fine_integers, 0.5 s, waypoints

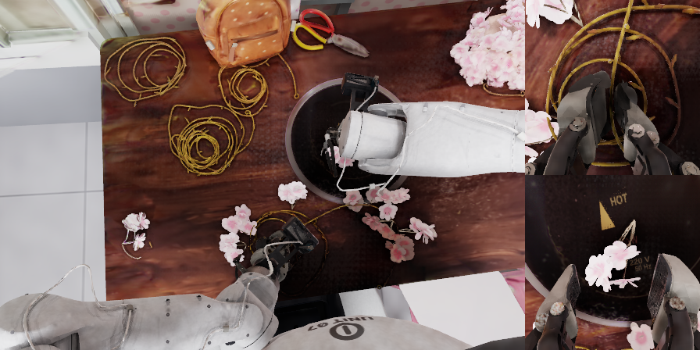R 435 -159 71, 29 -10 -95, -33 -94 0, 63. L 236 22 25, 49 -40 -77, -79 -57 -20, 4. Camera 227 73 930, 18 -3 -98, -16 -99 0
43476,-15879,7093,30147,-5108,4704,6299,23635,2234,2537,24884,-13857,10028,365

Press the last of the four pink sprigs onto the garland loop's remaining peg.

43296,-15928,1649,29940,-5459,4657,6294,23622,2227,2539,24881,-13859,10031,0
